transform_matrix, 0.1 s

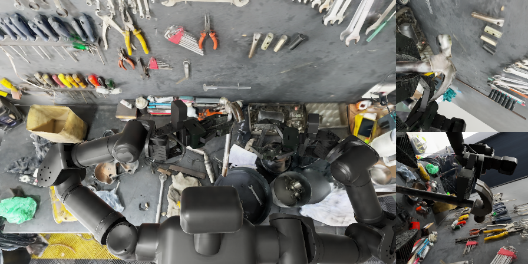R 338 -139 469, 19 97 -17, 93 -24 -29, 95. L 374 -77 516, 45 -85 -29, -74 -53 42, 21. Camera 55 19 1273, 34 1 -94, 1 -100 -1
right matrix: 0.322 0.927 0.195 0.338 0.102 -0.238 0.966 -0.139 0.941 -0.291 -0.171 0.469; gripper: 0.095
left matrix: 0.505 -0.738 0.447 0.374 -0.025 -0.530 -0.848 -0.077 0.863 0.417 -0.286 0.516; gripper: 0.021

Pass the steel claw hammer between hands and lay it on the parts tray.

right matrix: 0.401 0.896 0.190 0.344 0.045 -0.226 0.973 -0.128 0.915 -0.381 -0.131 0.484
left matrix: 0.504 -0.738 0.448 0.374 -0.024 -0.530 -0.848 -0.077 0.863 0.417 -0.285 0.516; gripper: 0.000
